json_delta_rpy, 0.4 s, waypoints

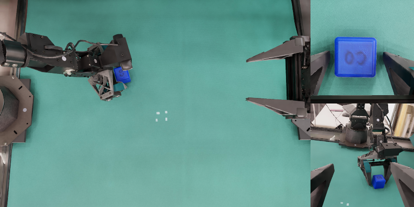R -1 -178 284, 1 100 -3, 99 -1 15, 62. L 97 117 20, 13 -45 -88, -96 -28 0, 61. Camera -155 5 778, 22 1 -98, -1 -100 -2

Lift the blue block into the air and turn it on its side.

{"right": {"position": {"x": -0.2, "y": 0.1, "z": 0.6}, "rotation": {"roll": 0.1, "pitch": 0.0, "yaw": 0.0}}, "left": {"position": {"x": 0.1, "y": -0.1, "z": 0.1}, "rotation": {"roll": 4.2, "pitch": 1.1, "yaw": 0.2}, "grip": 0.99}}
